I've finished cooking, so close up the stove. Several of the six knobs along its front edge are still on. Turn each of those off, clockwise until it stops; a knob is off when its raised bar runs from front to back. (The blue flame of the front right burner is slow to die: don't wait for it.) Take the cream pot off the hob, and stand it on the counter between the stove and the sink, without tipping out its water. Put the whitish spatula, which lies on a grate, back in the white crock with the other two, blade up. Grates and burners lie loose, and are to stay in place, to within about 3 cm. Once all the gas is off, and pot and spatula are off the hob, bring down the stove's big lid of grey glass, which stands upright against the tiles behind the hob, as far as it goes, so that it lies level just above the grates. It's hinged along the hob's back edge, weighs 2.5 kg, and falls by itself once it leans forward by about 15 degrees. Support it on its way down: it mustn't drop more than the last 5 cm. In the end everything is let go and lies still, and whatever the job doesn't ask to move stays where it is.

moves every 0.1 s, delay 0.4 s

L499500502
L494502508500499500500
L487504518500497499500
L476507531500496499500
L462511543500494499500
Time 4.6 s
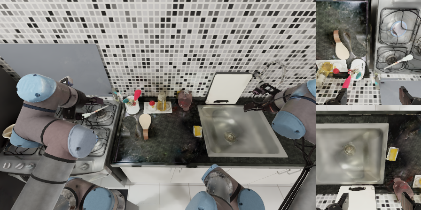C551 R619639360500589545400500500087 L422630361501585553400502499088

L445517554500492498500
L425524562501490498500
L402532565502489498500
L378541563503488498500
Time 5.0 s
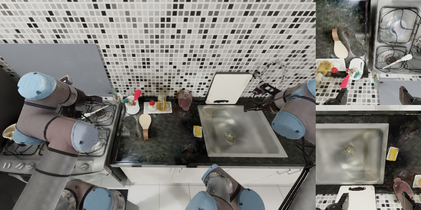C551 R619639360500589545400500500087 L419631366500585553400503496088

L399534547503491499500
L380541538504490499500
L361549526505489500500
L385541517504491500500
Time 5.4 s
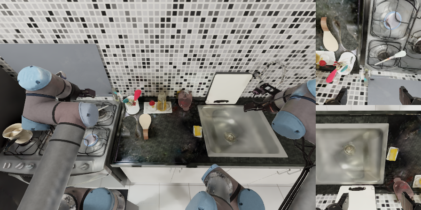C551 R619639360500589545400500500087 L404636379498585553401504489088

L363551505505490501500
L397539499504493501500
L374550486505492501500
L404539486504494501500
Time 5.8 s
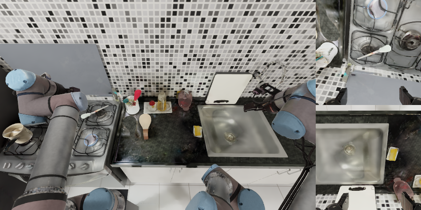C551 R619639360500589545400500500087 L371647389493583555402506480088

L379551470505492502500
L407540474504494502500
L385552456505492503500
L412540463503494502500
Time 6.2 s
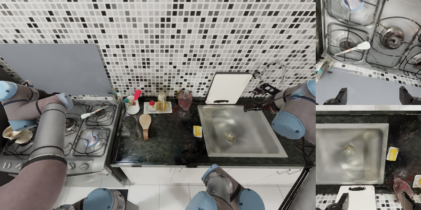C551 R619639360500589545400500500087 L343658388489581558404506474088

L394552444504492503500
L420540455503494503500
L406550437504493504500
L401557422505492505500
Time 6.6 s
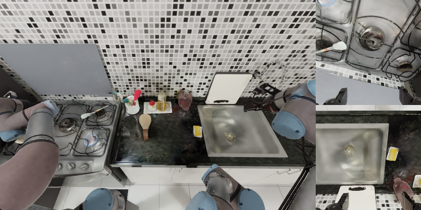C551 R619639360500589545400500500087 L318669381484579560405505468088

L421547434504493504500
L421550425504493505500
L430548425503494505500
L438544429503494504500
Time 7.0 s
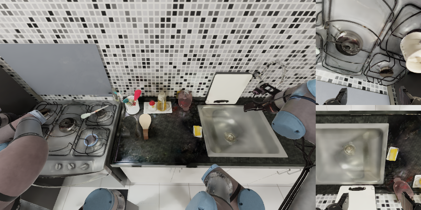C551 R619639360500589545400500500087 L296680367479576561407504463088

L452535441502495503500
L468524459502497502500
L481514475
L490508487
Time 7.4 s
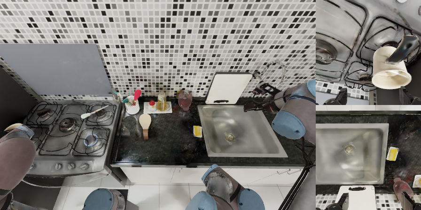C551 R619639360500589545400500500087 L280691352473574562409502458088

L495504494
L497502497
L498501499
hold
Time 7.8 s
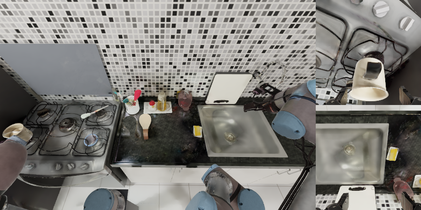C551 R619639360500589545400500500087 L271698340470572562410500456088

hold
hold
hold
hold
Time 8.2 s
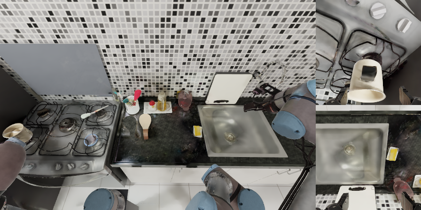C551 R619639360500589545400500500087 L270698339469572562410500456088

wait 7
L501504503499501501475
L501509507499502501475
L501514510499503501475
L500516511499503501490
L499519512499503501487
L498519513
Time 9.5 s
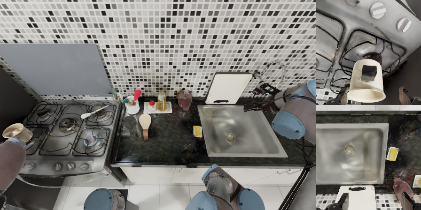C551 R619639360500589545400500500087 L270699339469572562410500456088

L498520514499503501500
L498517512
L497517512
L496518513
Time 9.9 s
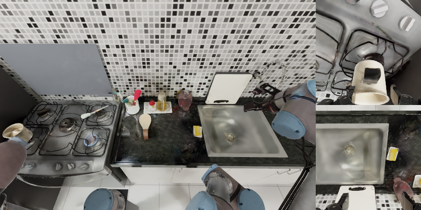C551 R619639360500589545400500500087 L270702342470572563409499458063

L496517512
L495518513
L495518513
L495518512
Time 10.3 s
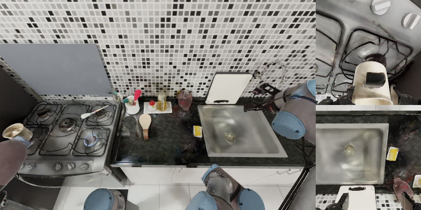C551 R619639360500589545400500500087 L269706345471572563409498460063

L495517512
L496513509500501500460
L497509506500501500460
L498506503500501500460
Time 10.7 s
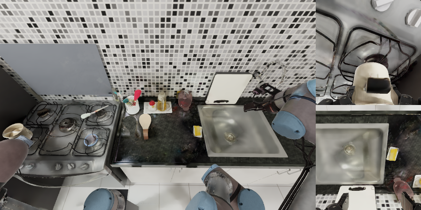C551 R619639360500589545400500500087 L268710348471572563408498460063

L499504502
L499503501500500500460
L499502500500500500464
L500502500500500500469
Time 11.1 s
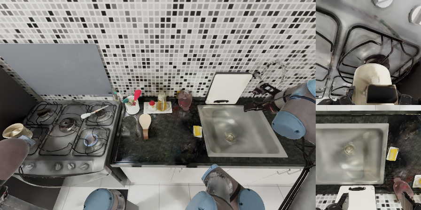C551 R619639360500589545400500500087 L268712350471572563408498460051

L500502500500500500469
L500501499500500500469
L501501499
hold
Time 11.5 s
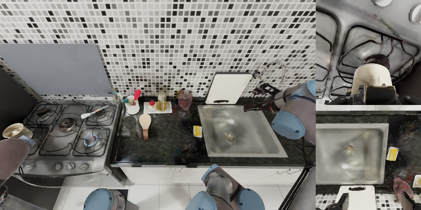C551 R619639360500589545400500500087 L267713350471572563408498461032

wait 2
L501493499
L501484499501500499490
L503469499502500499490
L505454500504500499490
L510441500504499500490
L515435500503499500490
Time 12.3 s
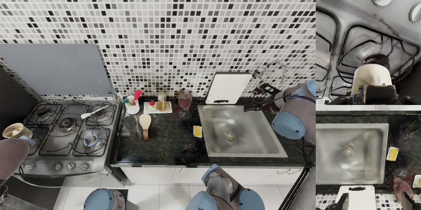C551 R619639360500589545400500500087 L267713350471572563408498461032

L520433500
L524433501
L520449501
L514464500
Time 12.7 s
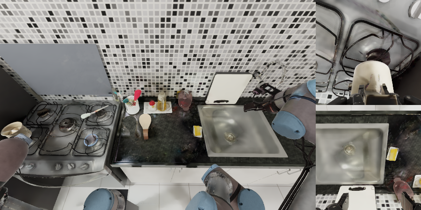C551 R619639360500589545400500500087 L269703351472571565408500461032

L509478500
L505487499
L503492499
L501494499
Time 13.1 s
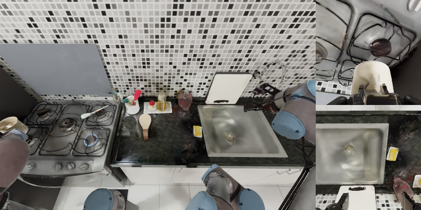C551 R619639360500589545400500500087 L274689351472571565408500460032

L500497500
hold
hold
hold
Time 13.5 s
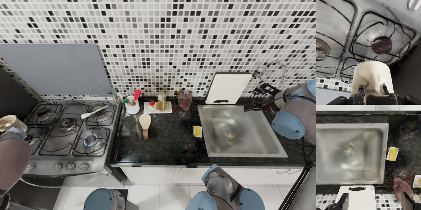C551 R619639360500589545400500500087 L275686351472570565408500460032

hold
hold
hold
hold
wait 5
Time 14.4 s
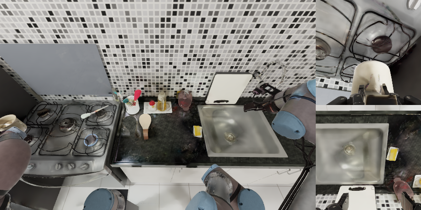C551 R619639360500589545400500500087 L275686351472570565408500460032

L508501506500502500490
L531505525500508500490
L566511550501517500490
L610517576501527500490
L598514566501524500490
L634520577501531500490
L604515556501524501490
L644520562501532501490
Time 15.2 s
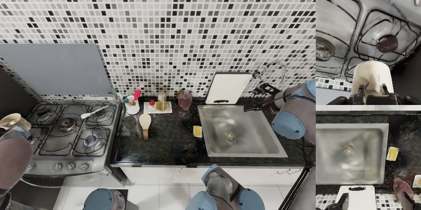C551 R619639360500589545400500500087 L284688359477570567405500468032

L613515545501525501490
L656520546502534500490
L622515532501527500490
L663520527502536500490
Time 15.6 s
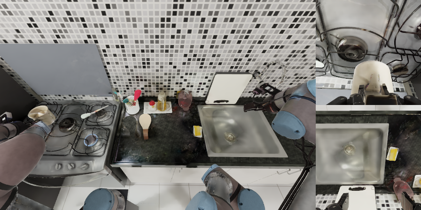C551 R619639360500589545400500500087 L312692376494570571400500491032

L626516516501528500490
L662520506502536500490
L624515500502528499490
L653518486503535499490
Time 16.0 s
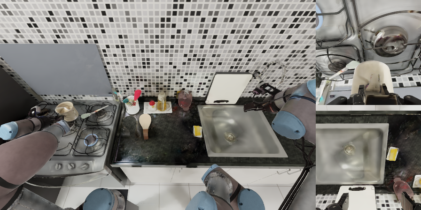C551 R619639360500589545400500500087 L345697388512569571401500516032

L615513484502527499490
L636516469502533499490
L602512473502525499490
L615514460502529499490
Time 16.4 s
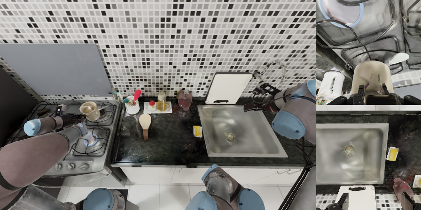C551 R619639360500589545400500500087 L379701390530568567409499542032

L615514450503530499490
L609513446503529499490
L588511451502524499490
L559507464501517499490
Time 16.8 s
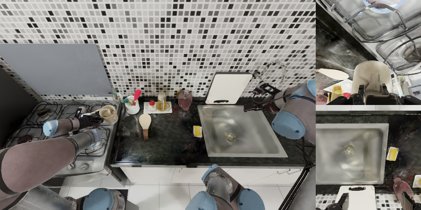C551 R619639360500589545400500500087 L408705385546567558422499563032

L534504477501510499490
L518502487500505499490
L508500494
L504500497
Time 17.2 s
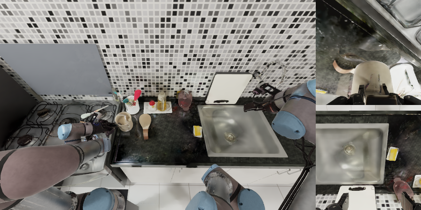C551 R619639360500589545400500500087 L433708374559565548438498578032

L502500498
hold
hold
hold
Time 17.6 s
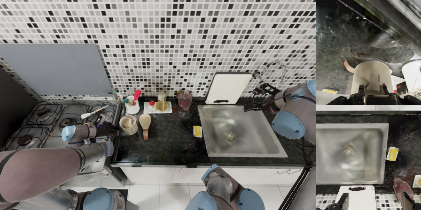C551 R619639360500589545400500500087 L437708371561565545441499581032

hold
hold
hold
L499502501
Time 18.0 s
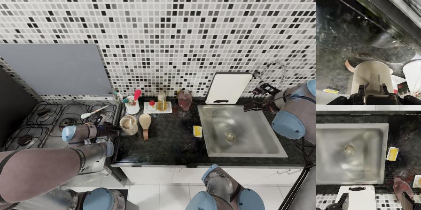C551 R619639360500589545400500500087 L438708371562564545442499581032

L499503501
L499504501
L500505500
L500505500
L500505500
L500505500
L500505500
L500505500
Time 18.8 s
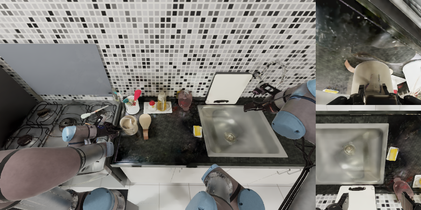C551 R619639360500589545400500500087 L438709371562564545442499581032

L500505500
L500505499
L500505499
L500505499
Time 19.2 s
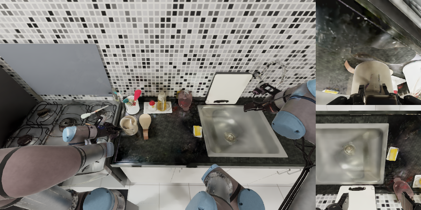C551 R619639360500589545400500500087 L438710371562564545442499581032

L500505500
L500505500
L500505500
L500505500
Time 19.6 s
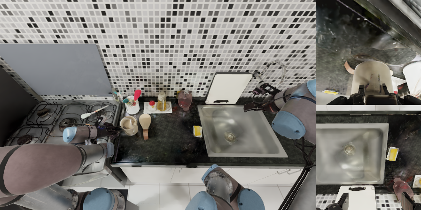C551 R619639360500589545400500500087 L438711371562564545442499581032

L500505500
L500505500
L500505500
L500505500
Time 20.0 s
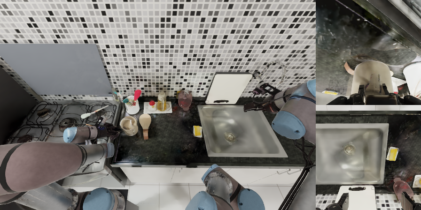C551 R619639360500589545400500500087 L438712371562564545442499581032

L500505500
L500506500
L500506500
L500506499
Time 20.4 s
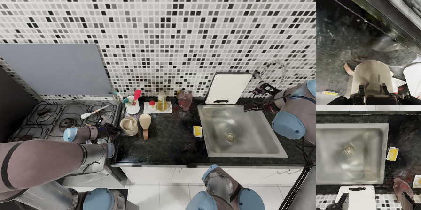C551 R619639360500589545400500500087 L438713371562564545442499581032

L500505499
L500505499
L500505500
L500505500
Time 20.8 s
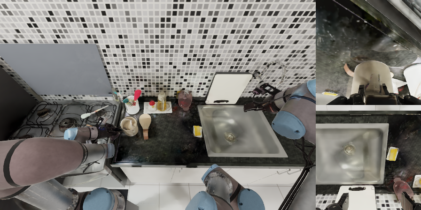C551 R619639360500589545400500500087 L438714371562564545442499581032

L500505500
L500505500
L500505500
L500505500
